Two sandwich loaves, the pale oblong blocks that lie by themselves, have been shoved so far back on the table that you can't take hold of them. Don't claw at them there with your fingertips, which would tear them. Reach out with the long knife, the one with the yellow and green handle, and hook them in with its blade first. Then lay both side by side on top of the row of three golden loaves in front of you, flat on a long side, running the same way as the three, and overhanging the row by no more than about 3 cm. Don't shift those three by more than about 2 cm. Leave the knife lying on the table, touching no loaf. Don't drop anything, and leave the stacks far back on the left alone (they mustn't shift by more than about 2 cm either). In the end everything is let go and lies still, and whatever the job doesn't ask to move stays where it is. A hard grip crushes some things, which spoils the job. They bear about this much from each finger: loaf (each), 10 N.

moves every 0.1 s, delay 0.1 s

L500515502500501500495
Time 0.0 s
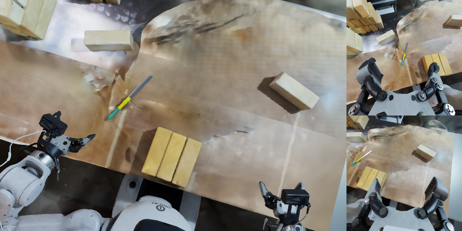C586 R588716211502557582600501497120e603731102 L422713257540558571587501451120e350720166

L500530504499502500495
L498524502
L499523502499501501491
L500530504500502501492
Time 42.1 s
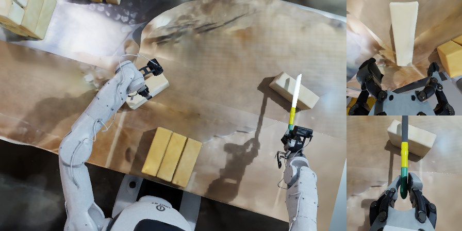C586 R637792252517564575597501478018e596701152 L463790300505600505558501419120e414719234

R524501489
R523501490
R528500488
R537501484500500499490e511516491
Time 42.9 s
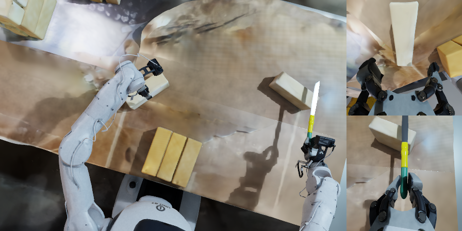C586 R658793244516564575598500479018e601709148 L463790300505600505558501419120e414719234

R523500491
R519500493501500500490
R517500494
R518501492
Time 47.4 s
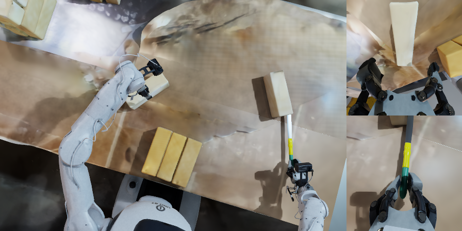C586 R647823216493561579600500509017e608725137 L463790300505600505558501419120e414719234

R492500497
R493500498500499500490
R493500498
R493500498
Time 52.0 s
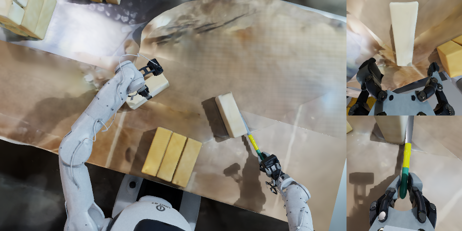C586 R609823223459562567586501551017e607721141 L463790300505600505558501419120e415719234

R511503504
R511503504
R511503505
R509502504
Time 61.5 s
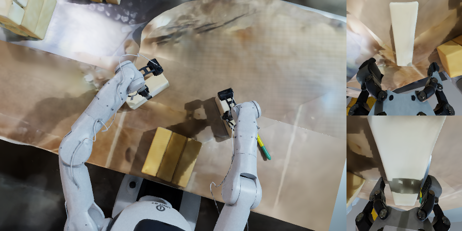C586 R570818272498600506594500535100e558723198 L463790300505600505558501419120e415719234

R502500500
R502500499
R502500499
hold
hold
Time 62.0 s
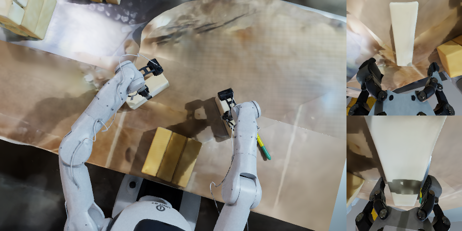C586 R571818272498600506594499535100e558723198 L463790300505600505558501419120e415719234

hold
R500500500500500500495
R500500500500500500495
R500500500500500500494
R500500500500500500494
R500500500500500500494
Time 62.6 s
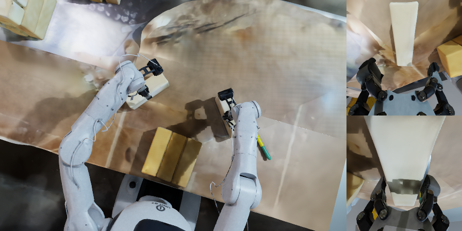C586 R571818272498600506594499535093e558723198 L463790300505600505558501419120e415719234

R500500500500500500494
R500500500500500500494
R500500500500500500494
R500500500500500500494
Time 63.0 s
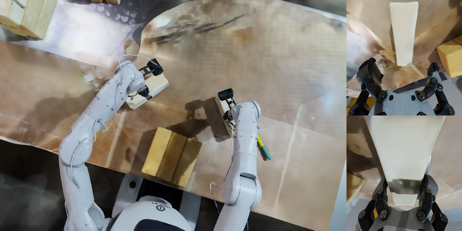C586 R571818272498600506594499535085e558723198 L463790300505600505558501419120e415719234

R500500500500500500494
R500500500500500500495
hold
hold
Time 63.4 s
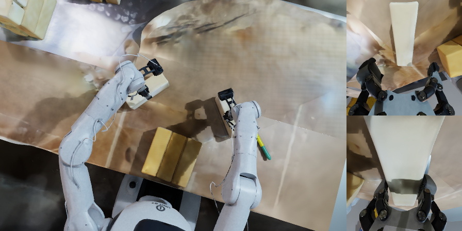C586 R571818272499600506594499535080e558723198 L463790300505600505558501419120e415719234

hold
R500500500500500500495
R500500500500500500507
hold
hold
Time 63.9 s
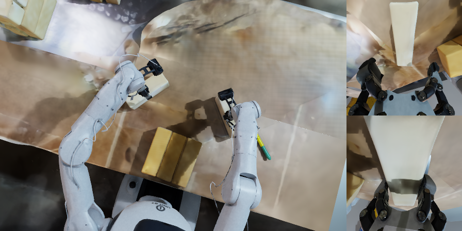C586 R571818272499600506594499535079e558722198 L463790300505600505558501419120e415719234

hold
R499486499
R498471498
R497453500
R496443500
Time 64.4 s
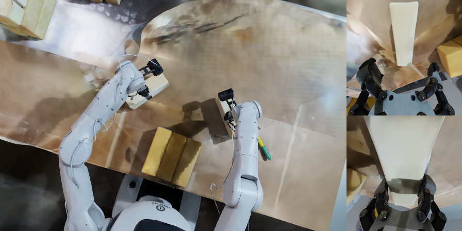C586 R570809271499600504593500536079e558716196 L463790300505600505558501419120e415719234

R491442495502502501500
R487444491502504501500
R480460485501505500500
R477474482501506500500
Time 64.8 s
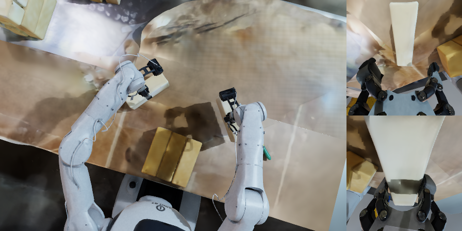C586 R566789267499600506595499530079e556701190 L463790300505600505558501419120e415719234

R473481479501506501500
R474487479501508500500
R472492478501508500500
R471496476500508500500
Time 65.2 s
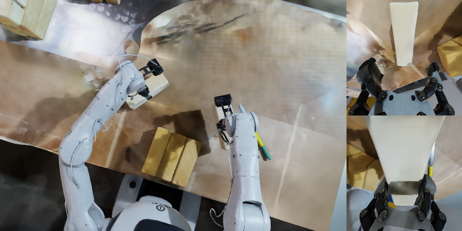C586 R555785257500600506598499518079e552690183 L463790300505600505558501419120e415719234

R482496486500504500500
R482497486501504500500e498489488
R477498481501508500500e497486485
R470497476500508502500
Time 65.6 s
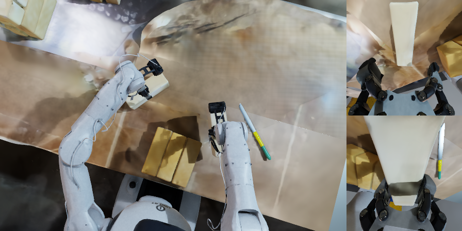C586 R547785249501600506600499508079e549684178 L463790300505600505558501419120e415719234

R482497487501504501500
R482497487501504500500
R477498481501508500500
R470498476500508500500
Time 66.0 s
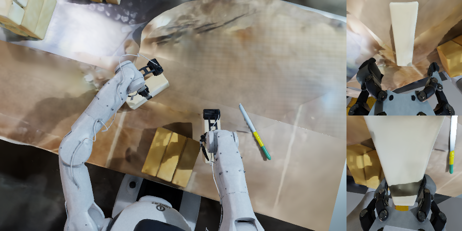C586 R538785242501600507600499498079e547680173 L463790300505600505558501419120e415719234

R483497486500504500500
R482497487501504500500
R477498482501508500500
R470499476500507501500
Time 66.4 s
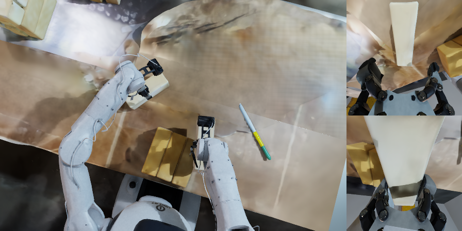C586 R530785234502600506599499487079e543676168 L463790300505600505558501419120e415719234

R483498486500504500500
R483498486501504500500
R476498481501508500500
R472499477500507501500
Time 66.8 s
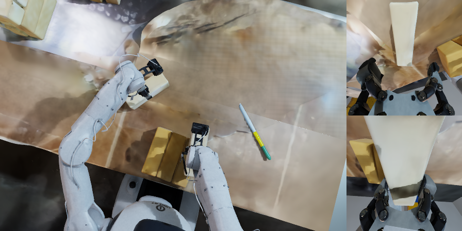C586 R522785226502600506597499477079e540674164 L463790300505600505558501419120e415719234

R482499487501504500500e499497493
R487498490501503500500e501498495
R485498489500504501500
R485498489500503501500
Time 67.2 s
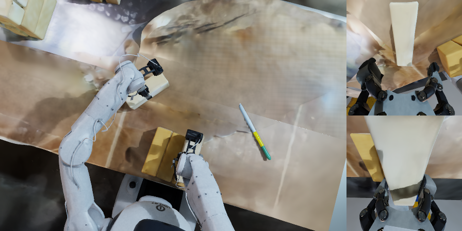C586 R515785220503600506596499471079e538672161 L463790300505600505558501419120e415719234

R488498492501502500500
R491498494501502500500
R492499495500502500500
R493499496e504500500
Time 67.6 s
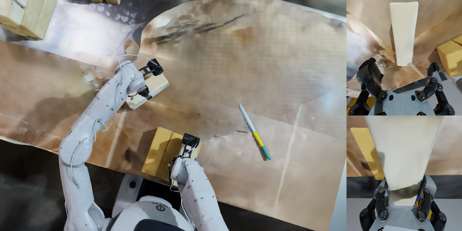C586 R512785217503600506594499467079e537671159 L463790300505600505558501419120e415719234

R494499497500501500500e505500500
R493499497
R493499497501501501500
R494499497501502501500
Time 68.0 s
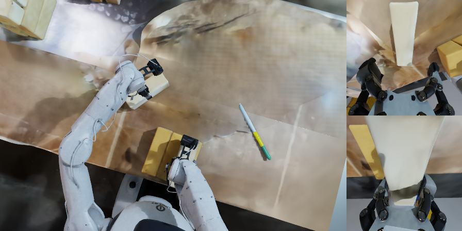C586 R510785216503600506594499466079e537671159 L463790300505600505558501419120e415719234

R496498498
R498498500
R498498501
R498499501
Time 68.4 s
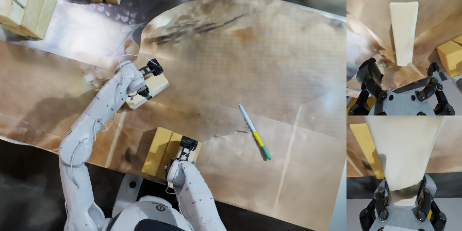C586 R509785215503600506593499464079e537671159 L463790300505600505558501419120e415719234

R498499501
R498499501
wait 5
R500506500
R500512500
R500515498
R501513498
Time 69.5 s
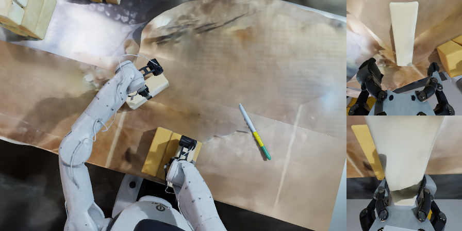C586 R508788216503600507594500465079e537672160 L463790300505600505558501419120e415719234

R501509498e507504509
R502508498e509504508
R500507498
R500507498
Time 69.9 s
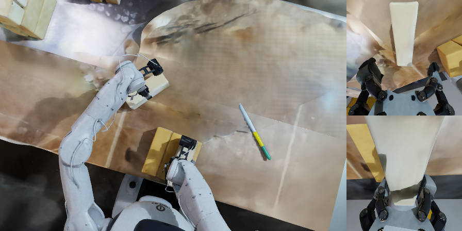C586 R509791216503600507593500464079e537673163 L463790300505600505558501419120e415719234

R500507498
R501507498
R501506498
R501504498499500500514e506503505
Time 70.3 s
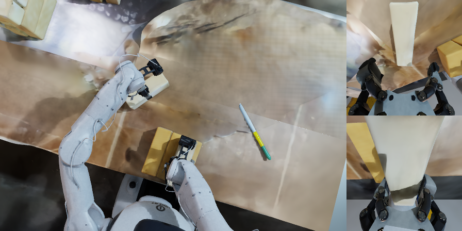C586 R508793216503600507594500465079e538674165 L463790300505600505558501419120e415719234

R501503498499500500511e506502504
R500502498499500501506
R501501498
R501501498
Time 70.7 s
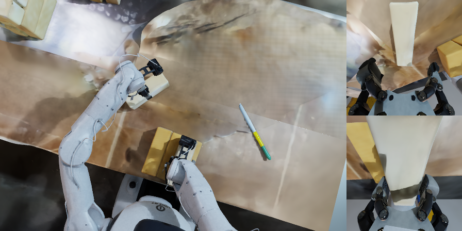C586 R509793216502600507593500464089e539674165 L463790300505600505558501419120e415719234

R501502498
R501502498
R501501499
hold
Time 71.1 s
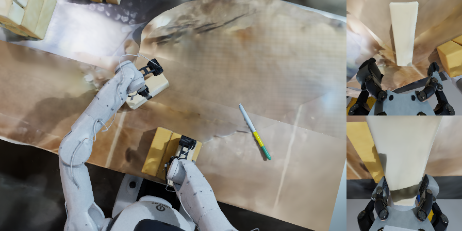C586 R509793216502600506593500464089e540674164 L463790300505600505558501419120e415720235

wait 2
R501485499 L501514501
R501470499 L503527501
R500476503 L501522499
R501476503502500500508 L500522499
R504469499500500499508e498490476 L502528501499499501500e510508502
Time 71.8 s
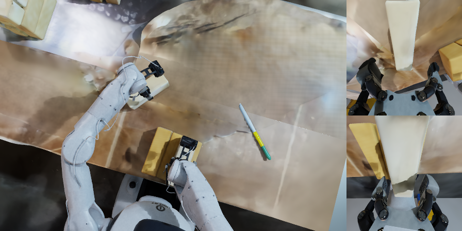C586 R510784214503600505593499464092e541671159 L464798301506600505558501418120e416723235

R504462501501500500506e497489472 L501536499e513512502
R505475503 L499522501
R511478502502500500512 L498523500500500500481
R517473498502500500512 L500530501501500500481
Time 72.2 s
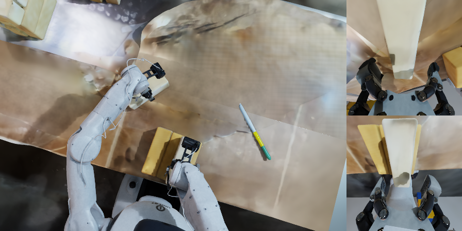C586 R512774214503600505594499465099e541669152 L465808301505600504559500419116e419726236

R520468498502500500508e504494472 L499537498499500501489
R526479499502500499505e504495476 L499522499
R534488502504500499500 L499508500
R536493498
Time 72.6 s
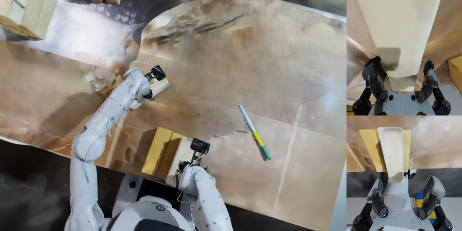C586 R523764214503600509594500466111e545667143 L465818301505600504559500419102e421731236

R522495498501500500500
R522496499502500499500
R530496499
R536496499503500500500
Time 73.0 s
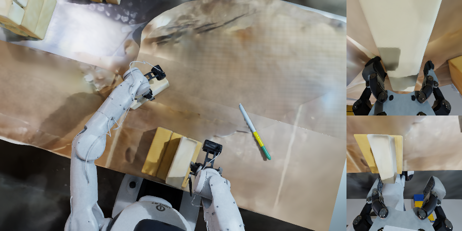C586 R535763213504599510594499467112e551667138 L465818301505600504559500419102e421732236

R522497500
R522497499502500500500
R530496499502499499500
R536496499502500499500
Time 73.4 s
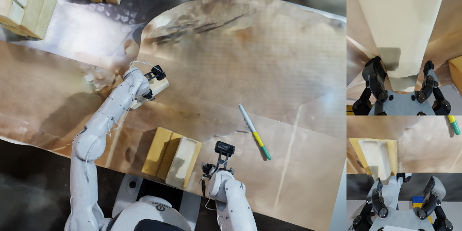C586 R546762213505599514595500469112e556668134 L465818301505600504559500419102e421732236

R522497499
R522497499502501500505
R531496500503499499505 Le501494500
R536495499 Le501494500
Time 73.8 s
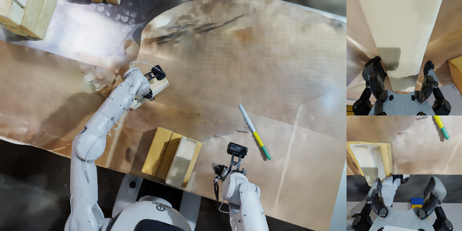C586 R558761213506599516595499470116e561669130 L465819300506600503559499419102e421731236

R522496500 L498498501
R523496501503501500500
R531495500503499499500
R537495500503500499500
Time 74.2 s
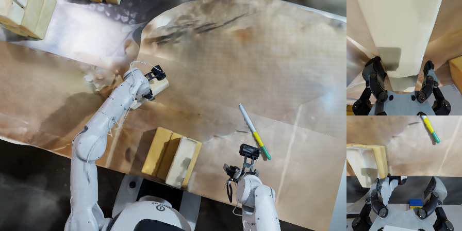C586 R569760212506598518596499471116e565671127 L465818301505600504558500419102e422731236

R523496500e512506493
R523496500502500500500e513507493
R527495501503499500500
R529495500
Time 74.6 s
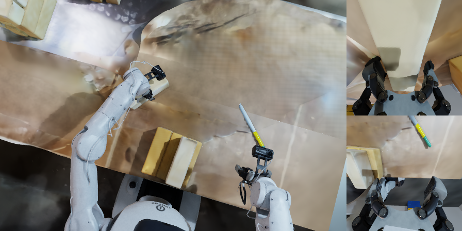C586 R580759212507598521596499472116e569673125 L465818301505600504558500419102e422730236

R523496500502501500500
R514497501
R512497500
R512497500502499499500
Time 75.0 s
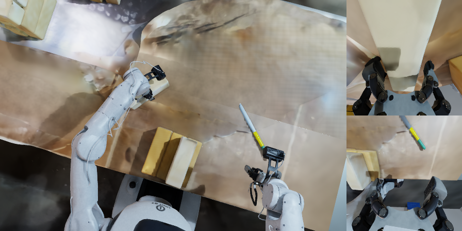C586 R587758212507597522596500472116e572675123 L465818301505600504559500419102e422730236

R512497501
R510497501
R509498501
R507499500
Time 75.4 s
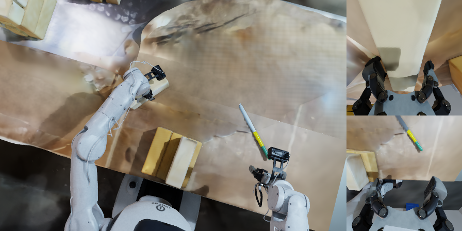C586 R591757212507597524596500472116e573676123 L465818301505600504559500419102e422730236

R506499500
R506498501
R506498501
R505499500
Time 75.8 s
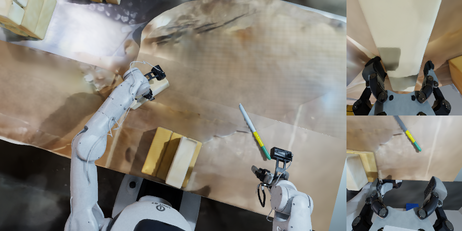C586 R593757212507597524596500472116e574676123 L465818301505600504559500419102e422730236

R503499500
hold
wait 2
L500500500500500500495
L500500500500500500495
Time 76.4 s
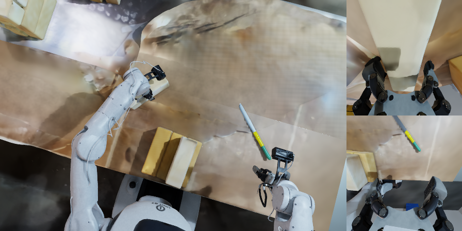C586 R594757212507597524596500472116e574676123 L465818301505600504559500419100e422730236

L500500500500500500494
L500500500500500500494
L500500500500500500494
L500500500500500500494
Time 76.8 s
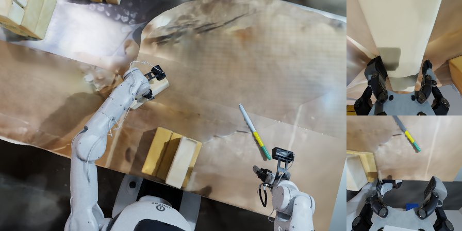C586 R594757212507597524596500472116e574676123 L465818301505600504559500419092e422730236

L500500500500500500494
L500500500500500500494
L500501500500500500494
L500501500500500500494
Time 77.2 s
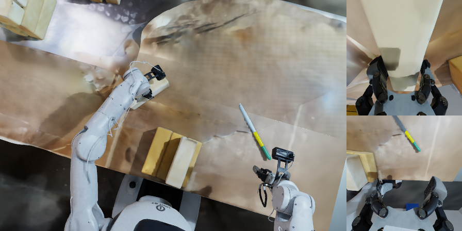C586 R594757212507597524596500472116e574676123 L465818301505600504559500419084e422730236

hold
hold
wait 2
L500501499500500500495
L500500499500500500507
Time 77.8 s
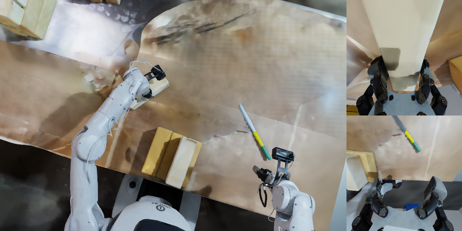C586 R594757212507597524596500472116e574676123 L465818301505600504559500419082e422730236

hold
hold
hold
L500484498
L501469497
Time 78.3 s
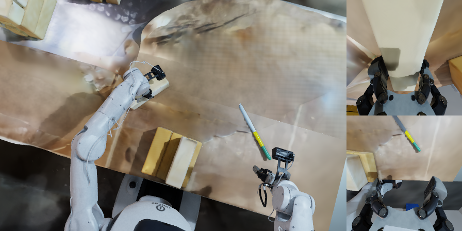C586 R594757212507597524596500472116e574676123 L464817299505600503559500419082e421728236

L502450499
L503439499
L506438491502498499500
L507442482502496499500
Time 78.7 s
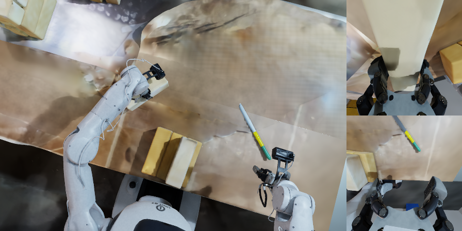C586 R594757212507597524596500472116e574676123 L465798297504600503560500420082e416719234

L509459473501495499500
L509475470501494499500
L508483467501494499500
L506487480501496499500e493479491
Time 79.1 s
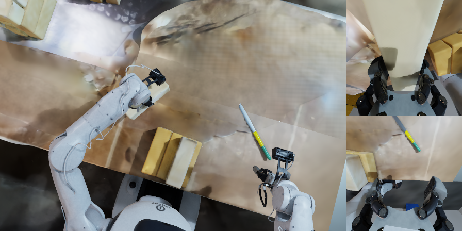C586 R594757212507597524596500472116e574676123 L468787284503600504568501427082e409709231

L507491480501496499500e496480491
L505495474502494501500
L508496466501493500500
L505496478501496499500
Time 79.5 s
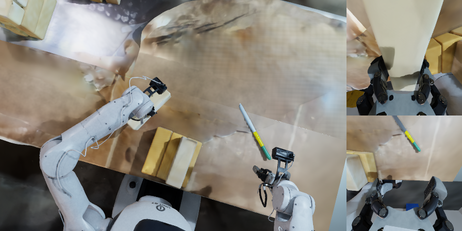C586 R594757212507597524596500472116e574676123 L470786275503600504573501432082e406703228

L506496478501496499500
L508495472501493499500
L510495465501493499500
L507495479501496499500
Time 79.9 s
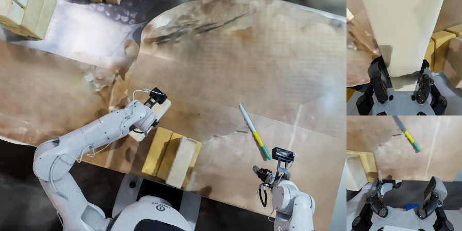C586 R594757212507597524596500472116e574676123 L473786261503600505580501441082e403701226

L507495478501496499500
L509495473501493499500e498492495
L510496465501494499500
L507496479502496500500
